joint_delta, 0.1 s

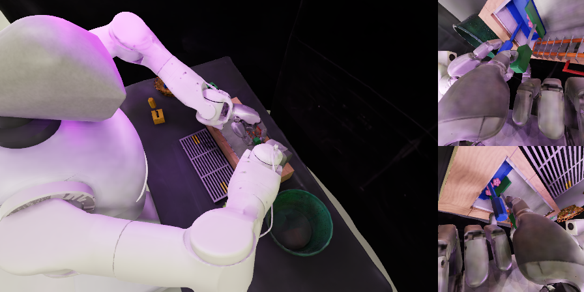R joints 102 -36 -36 82 -69 -1 -15, 545 -121 111, 1 18 -98, -100 -2 -1, 34, tips -50 -74 199, -46 -116 198, -26 -77 97, -6 -79 92, 12 -86 83. L joints 95 -18 -33 76 -47 -26 -17, 551 -58 126, 7 -60 -80, 99 14 -2, 17, tips -44 83 193, -43 113 194, -27 81 94, -5 83 90, 13 89 80. Camera 208 -429 891, 24 47 -85, 89 -46 0

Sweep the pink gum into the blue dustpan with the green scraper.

R500500500500500500500503t500499500i500501500 L498508503495502501497483t500500500i500500500
